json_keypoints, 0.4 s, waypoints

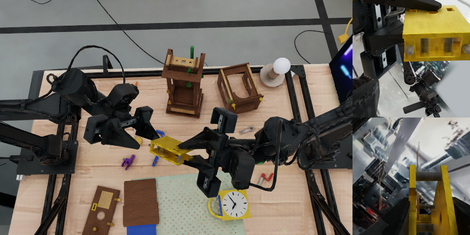R -132 4 494, -15 87 47, 75 -21 63, 24. L -90 85 453, -64 -75 16, -47 54 70, 62. Camera -287 1 1009, 41 3 -91, -1 -100 -4
{"right": {"points": [-114.3, -100.2, 438.6, -148.5, 9.1, 480.7, -115.6, -0.1, 508.3]}, "left": {"points": [-13.5, 175.4, 433.9, -108.8, 107.0, 481.8, -70.8, 62.7, 424.7]}}

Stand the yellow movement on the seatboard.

{"right": {"points": [-88.4, -133.1, 493.5, -112.2, -23.4, 537.0, -95.7, -26.0, 548.1]}, "left": {"points": [10.4, 194.4, 430.3, -77.3, 112.4, 470.9, -34.1, 77.2, 411.3]}}
